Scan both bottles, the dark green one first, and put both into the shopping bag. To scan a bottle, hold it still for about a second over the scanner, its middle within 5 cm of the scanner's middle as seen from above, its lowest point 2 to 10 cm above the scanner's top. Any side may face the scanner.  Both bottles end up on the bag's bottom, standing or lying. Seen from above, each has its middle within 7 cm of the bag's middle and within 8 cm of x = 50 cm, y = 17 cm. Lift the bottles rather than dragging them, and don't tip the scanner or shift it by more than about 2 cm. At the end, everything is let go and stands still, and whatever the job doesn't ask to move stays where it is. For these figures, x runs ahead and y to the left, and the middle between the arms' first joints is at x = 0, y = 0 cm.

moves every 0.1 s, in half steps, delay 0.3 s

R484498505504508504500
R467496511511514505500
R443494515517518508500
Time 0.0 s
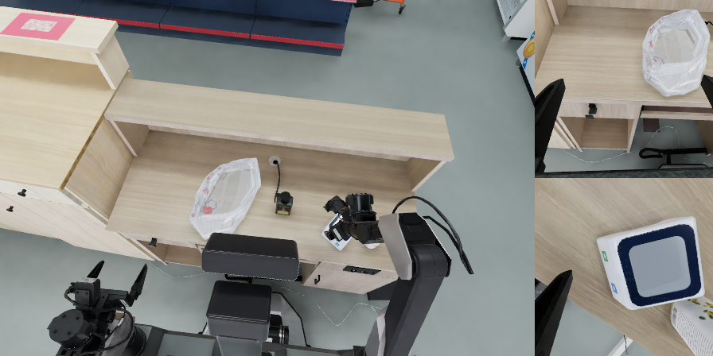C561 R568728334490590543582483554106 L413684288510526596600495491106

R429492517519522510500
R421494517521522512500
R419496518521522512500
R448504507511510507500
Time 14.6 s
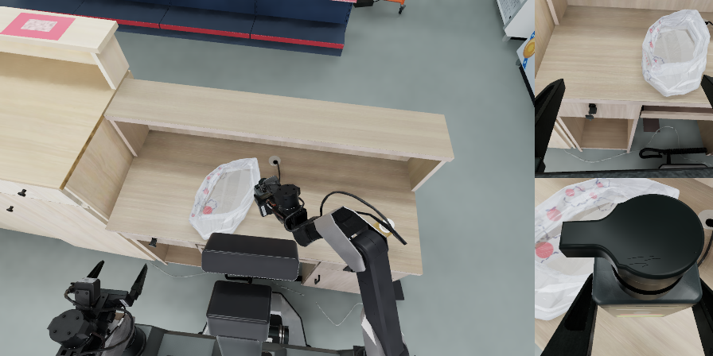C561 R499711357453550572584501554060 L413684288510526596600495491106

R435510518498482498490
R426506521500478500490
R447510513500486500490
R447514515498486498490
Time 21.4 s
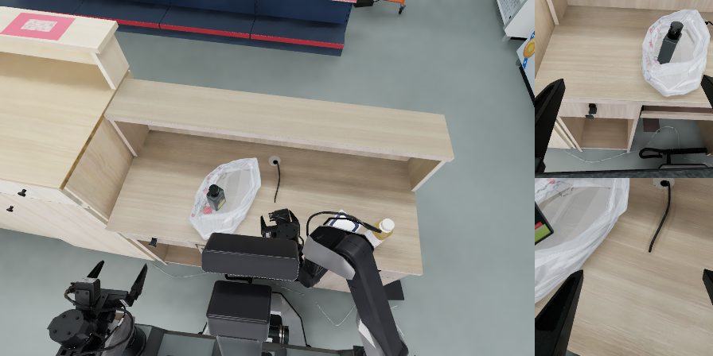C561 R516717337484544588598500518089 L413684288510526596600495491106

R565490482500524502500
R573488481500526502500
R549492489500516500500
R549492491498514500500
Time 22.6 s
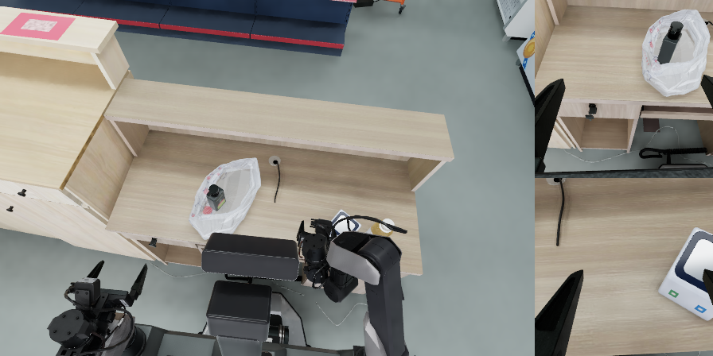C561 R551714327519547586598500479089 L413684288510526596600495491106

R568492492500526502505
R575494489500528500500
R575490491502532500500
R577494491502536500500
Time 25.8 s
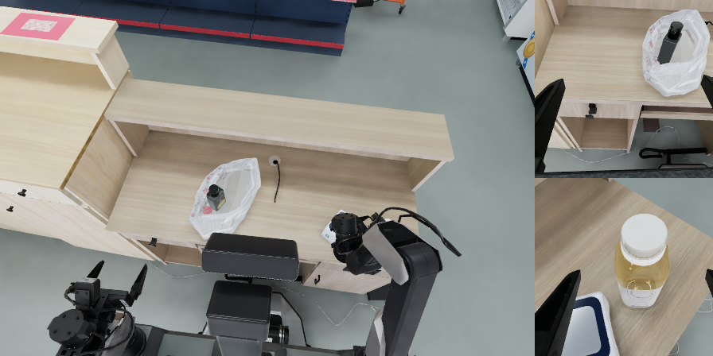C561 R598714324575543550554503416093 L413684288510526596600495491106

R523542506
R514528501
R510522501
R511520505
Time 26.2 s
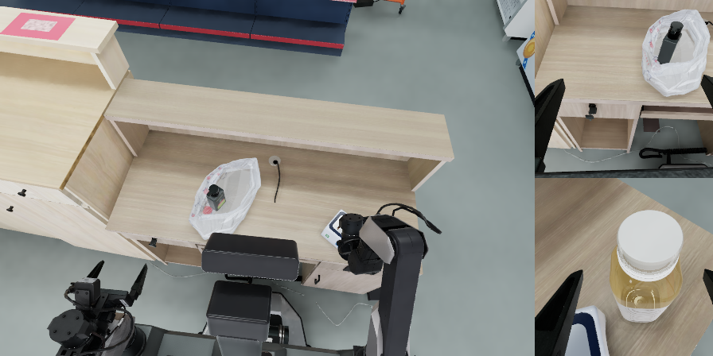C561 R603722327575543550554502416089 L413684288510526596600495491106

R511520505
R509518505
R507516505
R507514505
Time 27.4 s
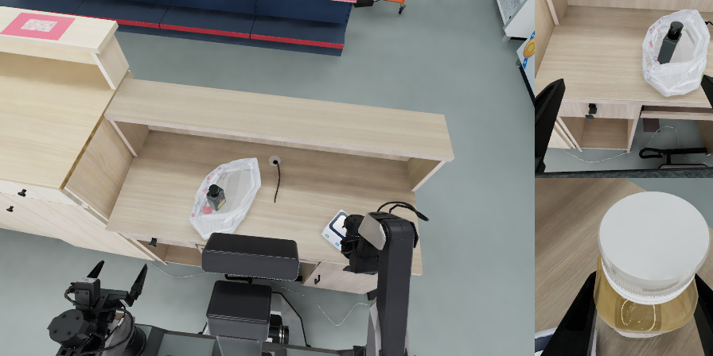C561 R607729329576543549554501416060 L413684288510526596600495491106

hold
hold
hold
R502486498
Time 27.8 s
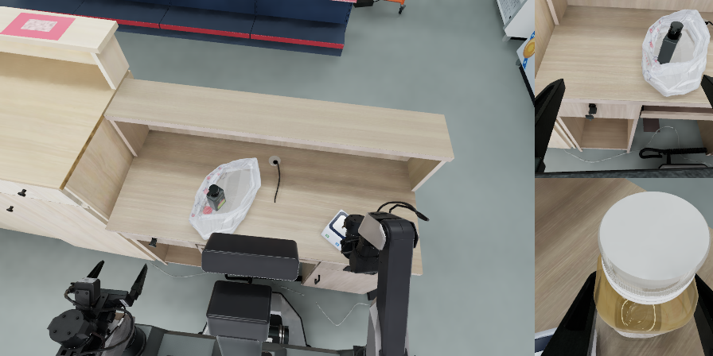C561 R607729329576543549554501416060 L413684288510526596600495491106

R504472498
R504446496500496500490
R504420500506496499490
R500392504512494499490
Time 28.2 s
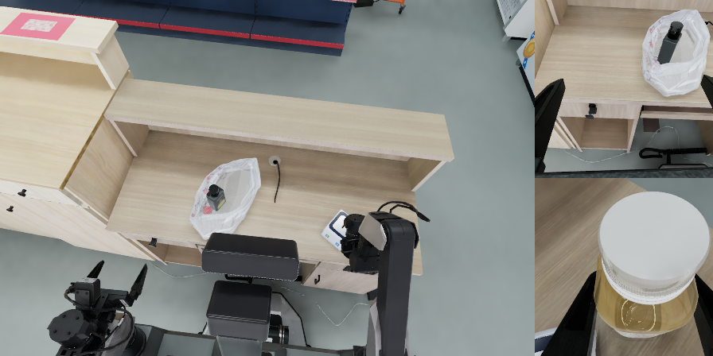C561 R607729328575545548554498416060 L413684288510526596600495491106

R495378507514488501490
R488388505514484501490
R484400505514480501490
R474418506512474501490
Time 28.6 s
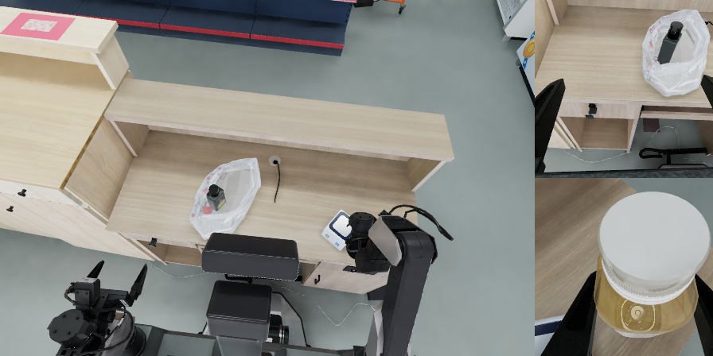C561 R606716326571548551561495421060 L413684288510526596600495491106

R467424509512470501490
R457436516512468501490
R452446521512466501490
R444466529512466501490
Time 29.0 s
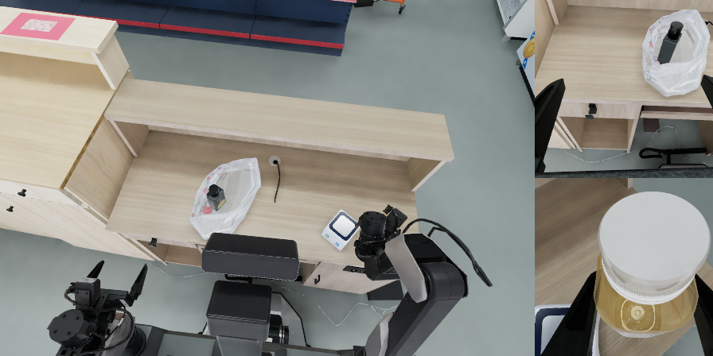C561 R601704326560548564574496433060 L413684288510526596600495491106

R443476535512468503490
R464484525510482503490
R470488521508484501490
R464488525510480499490
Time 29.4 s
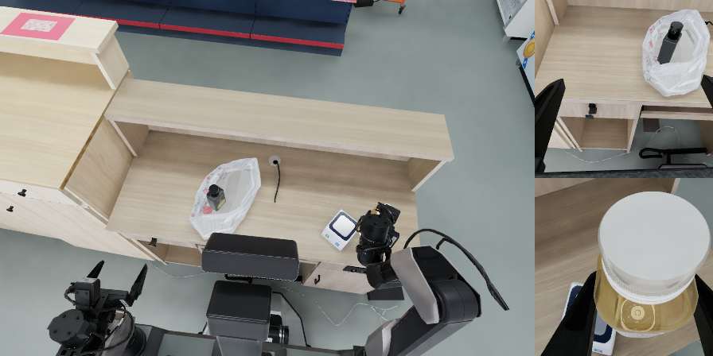C561 R590700330542547578589498454060 L413684288510526596600495491106

R462488526510480501490
R474488521508488501490
R479484516508488501490
R480480518510488501490
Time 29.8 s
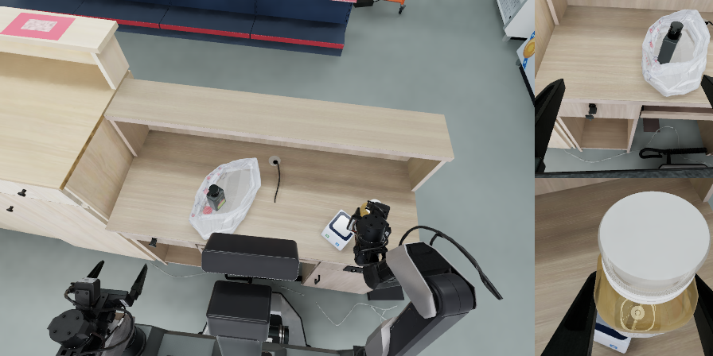C561 R584701333531547583594499465060 L413684288510526596600495491106

R482480518510490501490
R483482516508490501490
R483480516508490503490
R483478516510490503490
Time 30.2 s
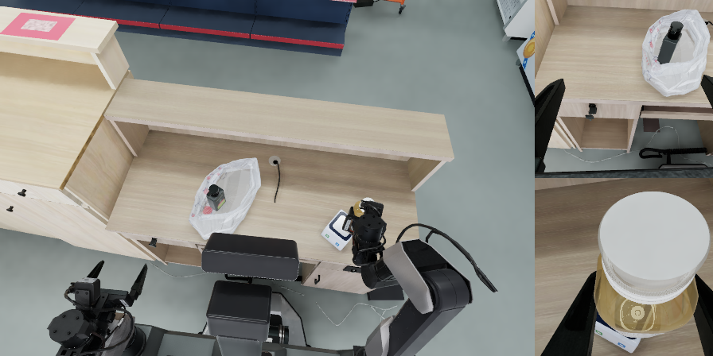C561 R580702335525547584596498473060 L413684288510526596600495491106

R485478515510492501490
R491478515510496501490
R495478513510498501490
R497478512510500501490
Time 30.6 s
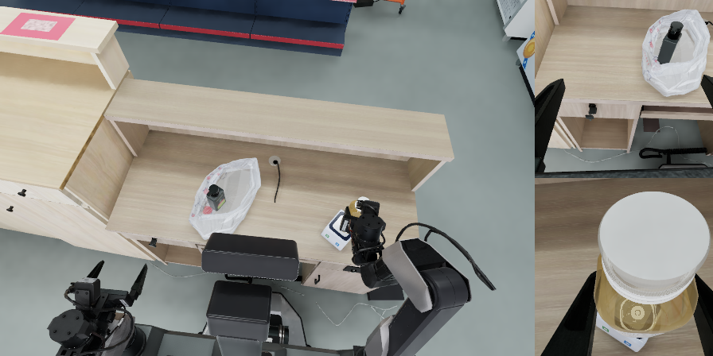C561 R577702336518548586598499480060 L413684288510526596600495491106

R499476512510500501490
R499476510510500501490
R499476510510500501490
R499480508508500501490
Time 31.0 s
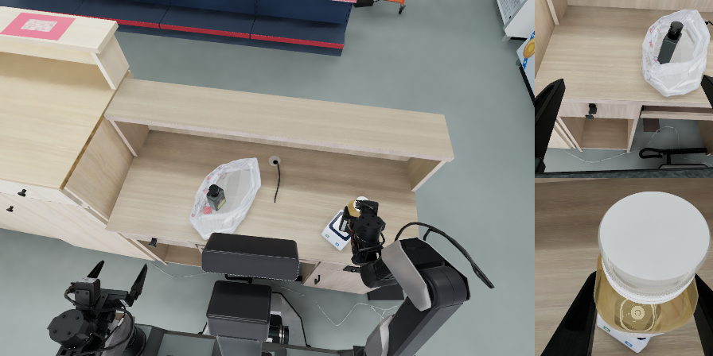C561 R577702336518548586598499481060 L413684288510526596600495491106

R499486506
R498492504
R498496502
R500498500
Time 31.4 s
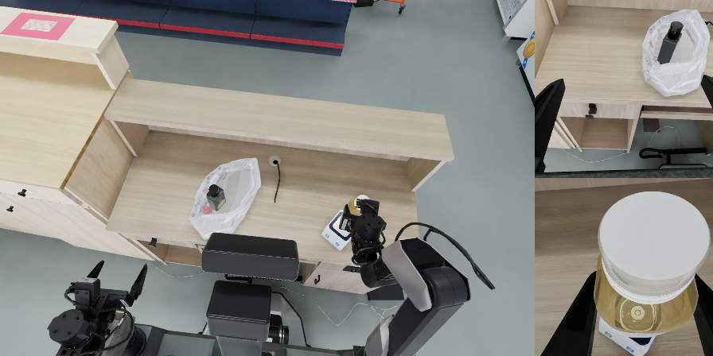C561 R577700337517545587598500481060 L413684288510526596600495491106

hold
hold
hold
hold
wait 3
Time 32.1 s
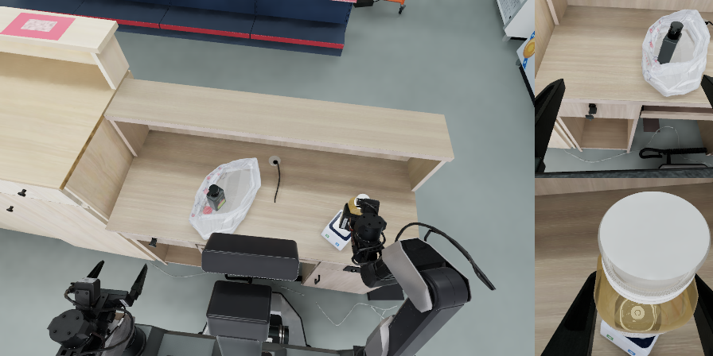C561 R577699337517544588598500481060 L413684288510526596600495491106

hold
hold
hold
hold
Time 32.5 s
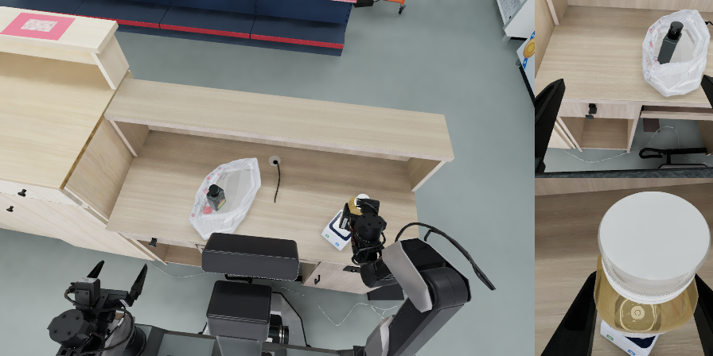C561 R577699337517544588598500481060 L413684288510526596600495491106

hold
hold
hold
hold
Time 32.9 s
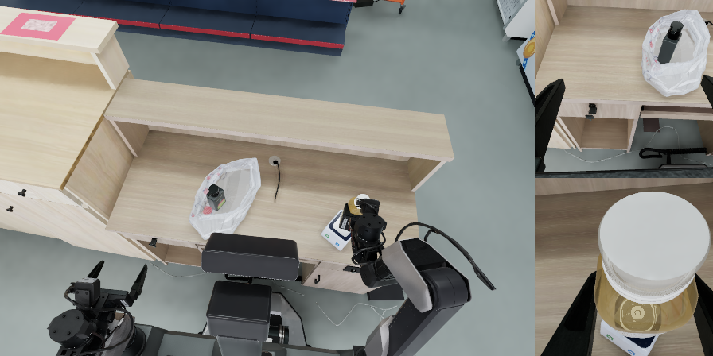C561 R577700337517544588598500481060 L413684288510526596600495491106

R485500507500496500490
R469500513500492500490
R446502523500484500490
R432506528498480500490
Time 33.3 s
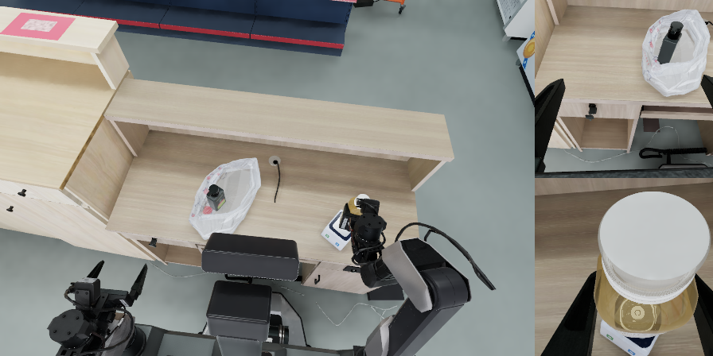C561 R576699338517544588598500481060 L413684288510526596600495491106

R448508523498486500490
R448506523498486500490
R438508526496484500490
R425506531498480500490
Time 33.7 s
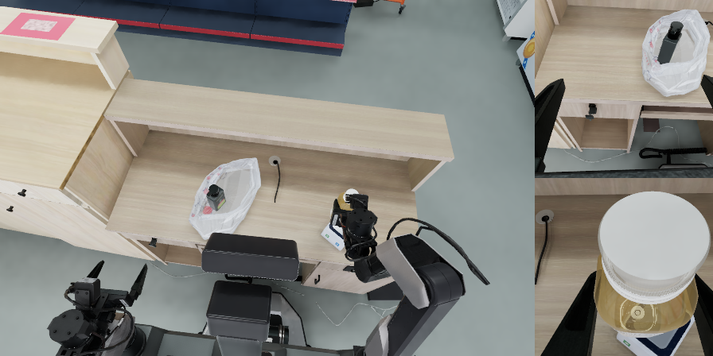C561 R566698342508543590600501491060 L413684288510526596600495491106

R448506521498486500490
R450508519498486500490
R440506524498484498490
R425504531498480500490
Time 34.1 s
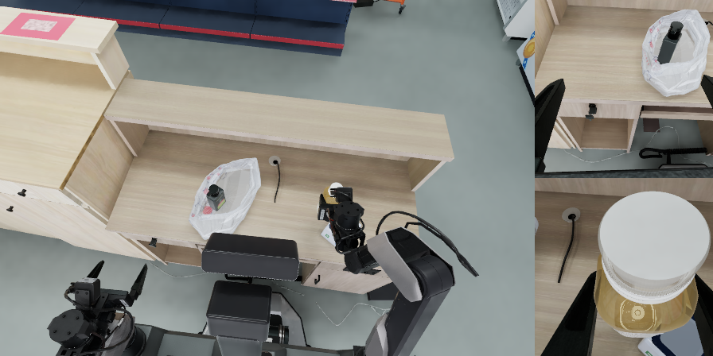C561 R555698347498543590600501502060 L413684288510526596600495491106

R446506521498486500490
R448506521498486500490
R438506524498484500490
R422504529500480502490
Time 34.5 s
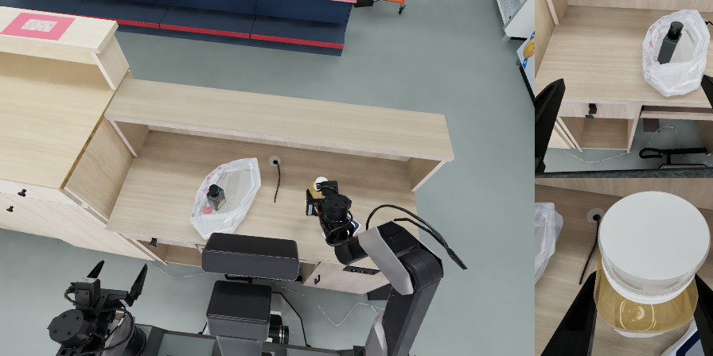C561 R544698352489544589599500512060 L413684288510526596600495491106

R444504519500486500490
R446508519498486498490
R436506524498484498490
R422502529498480502490
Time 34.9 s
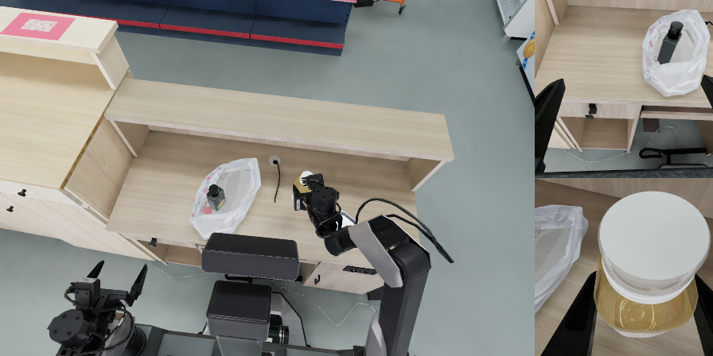C561 R533698357480543588597500522060 L413684288510526596600495491106

R444504519498486502490
R448504519500488500490
R438504524500484498490
R422500527500480500490
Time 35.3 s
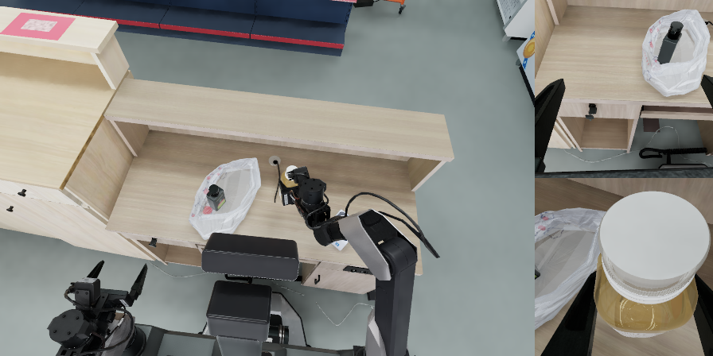C561 R522698361471544585595501532060 L413684288510526596600495491106

R443502517498486502490
R446502519498488500490
R436502524498484500490
R420496530500480502490
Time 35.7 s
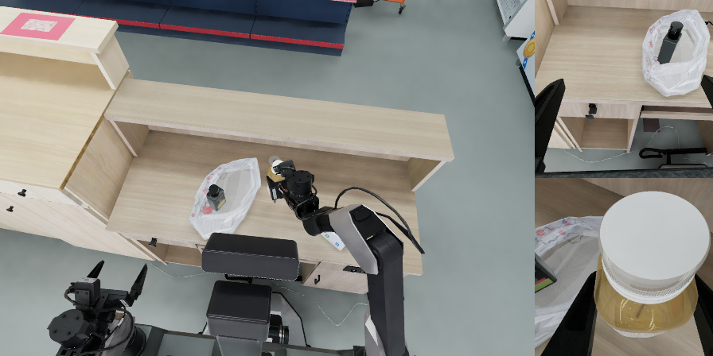C561 R511698366463543582591500541060 L413684288510526596600495491106

R444500519500486500490
R446502519500488500490
R436500524498484500490
R422494529500480502490
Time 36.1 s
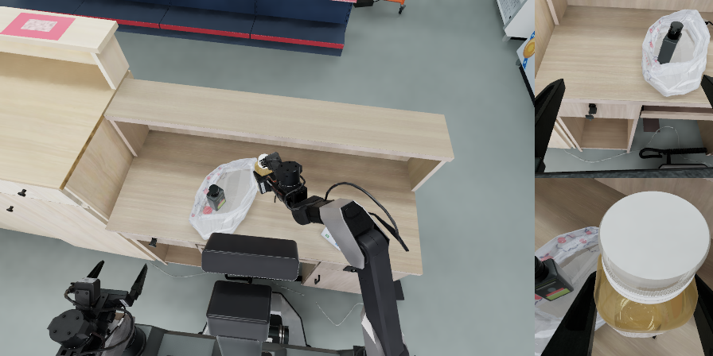C561 R500697371455543578587500550060 L413684288510526596600495491106

R444496519500486502490
R446502521500488500490
R436506526498484498490
R446502519500486502490
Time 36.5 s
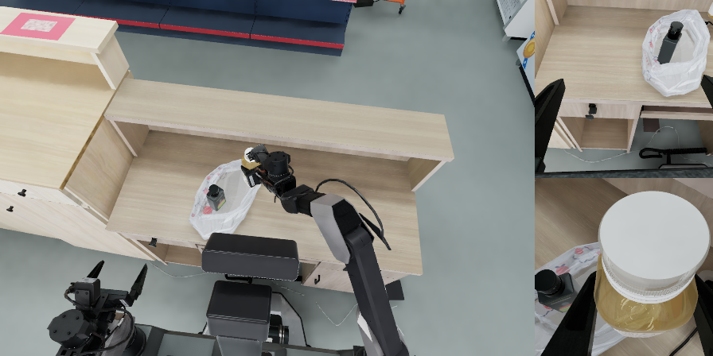C561 R489696376447543573581500558060 L413684288510526596600495491106

R455520512500488502490
R455540514498486500490
R459556514498488500490
R469570509498490498490
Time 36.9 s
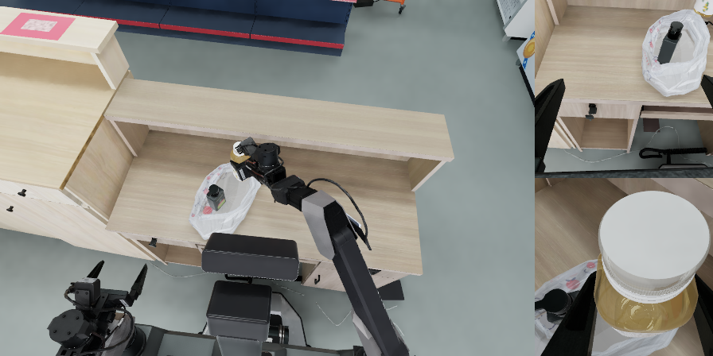C561 R480696381441543569576500565060 L413684288510526596600495491106

R482584504496492498490
R490584503498494498490
R494578503498496498490
R500564502
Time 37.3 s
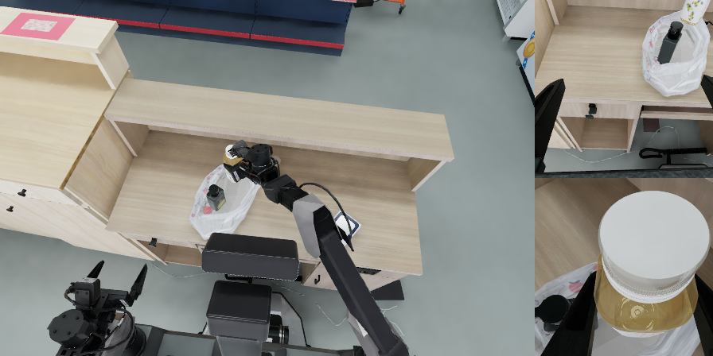C561 R473707383436543563571500571060 L413684288510526596600495491106

R500548500
R500536500500496502490
R500526500
R500522500
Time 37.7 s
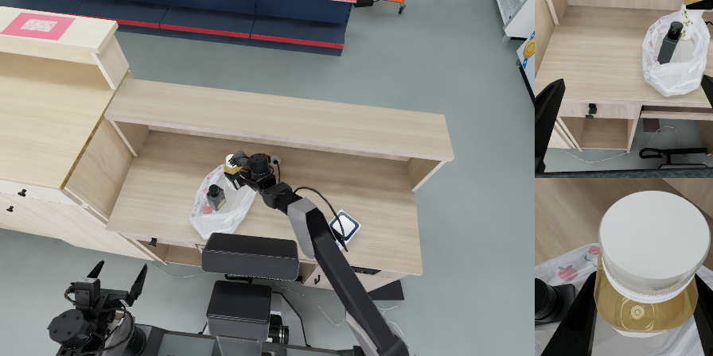C561 R474721383436545562570500571060 L413684288510526596600495491106

R500516500
R500514498
R500514500
R500514500
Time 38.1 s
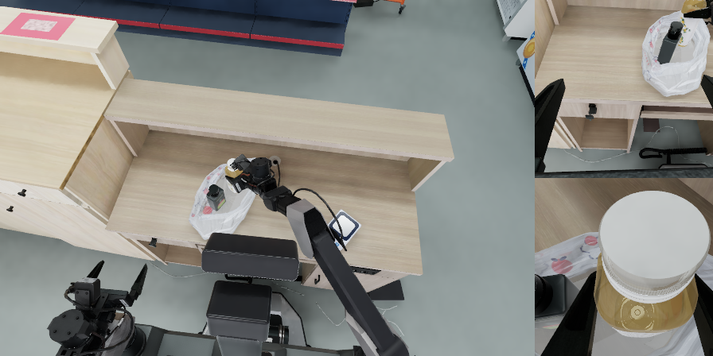C561 R474725383435545562569501572060 L413684288510526596600495491106

R498512500
R498506500
hold
hold
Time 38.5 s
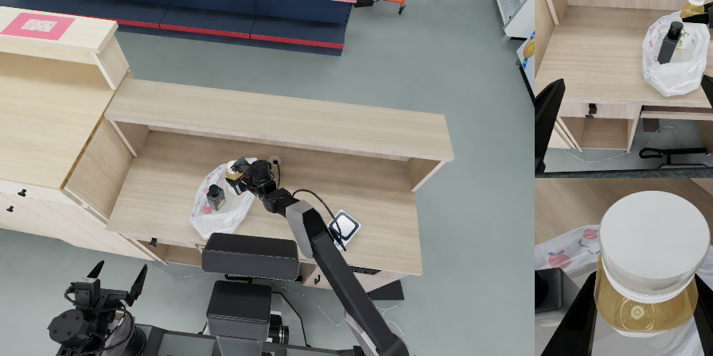C561 R474729383435545561569501573060 L413684288510526596600495491106

hold
hold
R500500500500498500520
R500500500500498500520
R502504498498500498514
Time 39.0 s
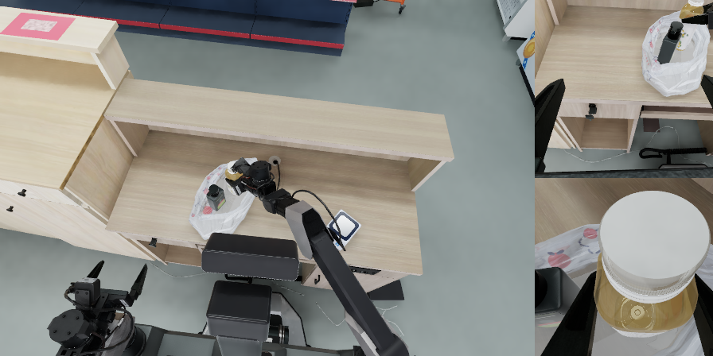C561 R473729383434544561569501573060 L413684288510526596600495491106

R503522492493500495500
R501524492494500497500
R501516494
R500510496
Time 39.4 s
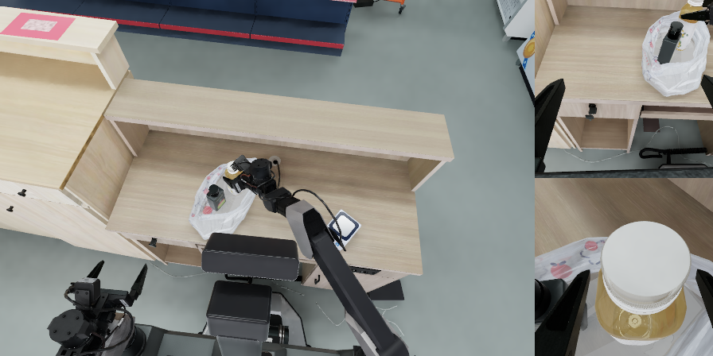C561 R473725384434542562568500573079 L413684288510526596600495491106

R509500489
R518490480
R533470471
R545444468
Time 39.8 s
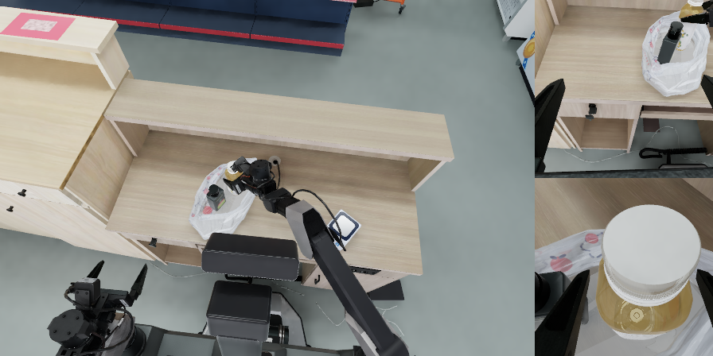C561 R474728382434544561568501573079 L413684288510526596600495491106

R545432470
R542432474
R530430479
R525430486
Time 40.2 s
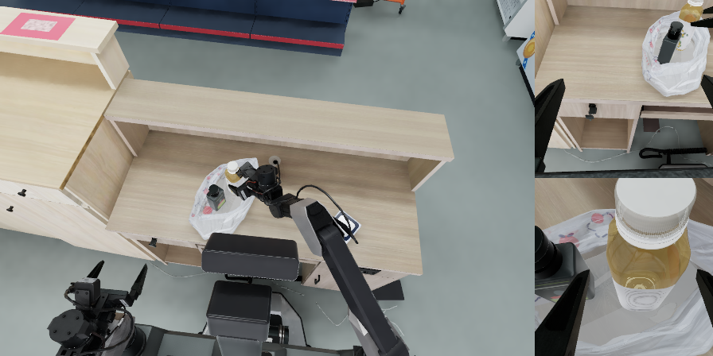C561 R481724375434545560568501573079 L413684288510526596600495491106

R510426499
R499428508
R495452507
R496476504
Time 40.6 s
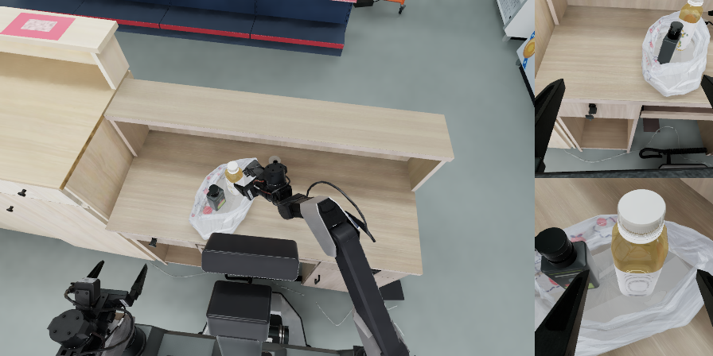C561 R485713372434545560568501573079 L413684288510526596600495491106

R496494498
R496498496
R496498496
R496498496
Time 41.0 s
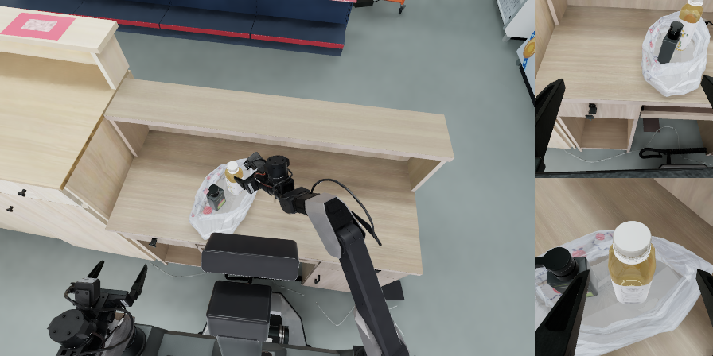C561 R485707373434544562569501573079 L413684288510526596600495491106

hold
hold
hold
hold
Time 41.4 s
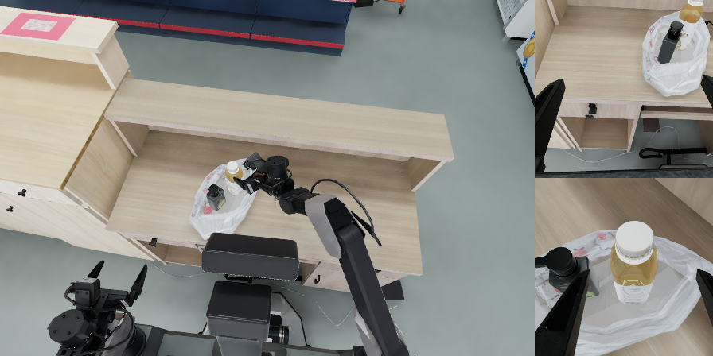C561 R485706373434544561568501573079 L413684288510526596600495491106

hold
hold
hold
hold
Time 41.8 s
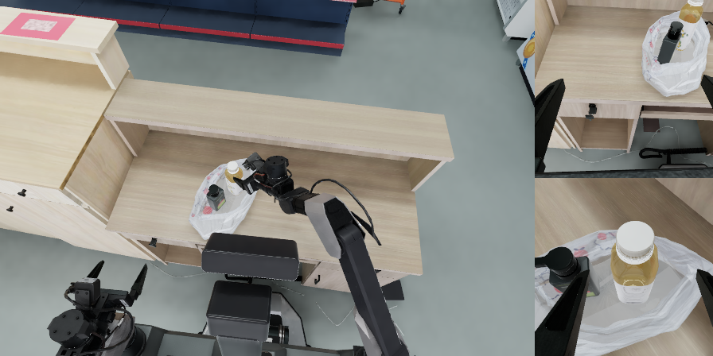C561 R485707373434544561568501573079 L413684288510526596600495491106

hold
hold
hold
hold
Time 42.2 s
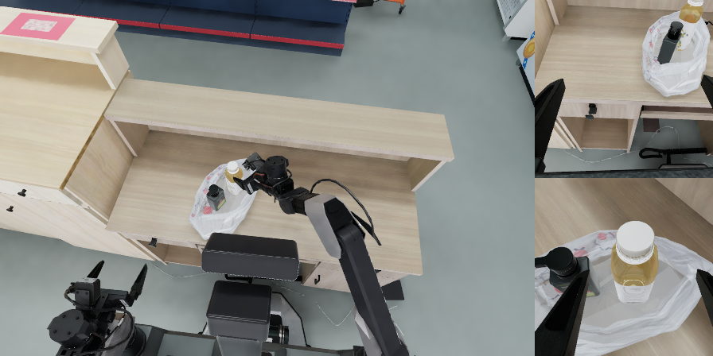C561 R485706373434544561568501573079 L413684288510526596600495491106

hold
hold
hold
hold
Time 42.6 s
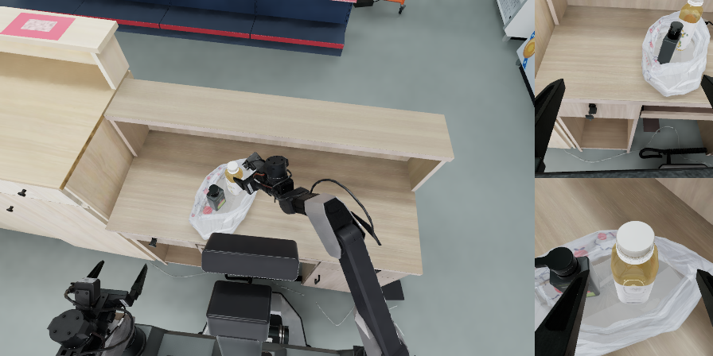C561 R485706373434544561568501573079 L413684288510526596600495491106

done
